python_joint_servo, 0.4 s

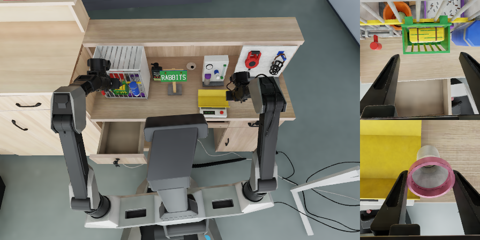R joints 0 126 -70 -2 -3 3, 459 -341 105, 48 -5 -88, -8 -100 1, 46. L joints -8 125 -99 20 1 1, 520 259 221, 59 -8 -80, -13 -99 1, 67. Camera -109 -16 997, 46 -3 -89, -10 -100 -2
right.servo_j([0.002, 2.192, -1.224, -0.033, -0.048, 0.048])
right.gripper.move(0.046)
left.servo_j([-0.136, 2.187, -1.720, 0.341, 0.025, 0.013])
left.gripper.move(0.067)

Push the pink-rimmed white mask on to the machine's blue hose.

right.servo_j([0.086, 2.157, -0.957, -0.566, -0.113, 0.078])
right.gripper.move(0.000)
